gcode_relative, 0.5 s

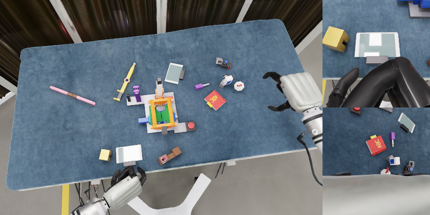R 370 -360 177, 31 47 -83, 91 9 39, 85, tips -24 79 127, -34 149 136, -30 86 77, -42 86 60, -61 81 54. L 211 112 41, 56 1 -83, 0 -100 -1, 55, tips 13 87 122, 34 133 144, 31 83 84, 45 84 67, 61 81 58. Camera 147 10 760, 35 -5 -93, -14 -99 0

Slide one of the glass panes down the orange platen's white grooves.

T1 G91 G1 X0.0 Y0.0 Z0.0 A0.0 B0.0 C0.0 S90.6
T2 G91 G1 X17.1 Y-2.2 Z-18.6 A-0.5 B-0.5 C-0.5 S62.8
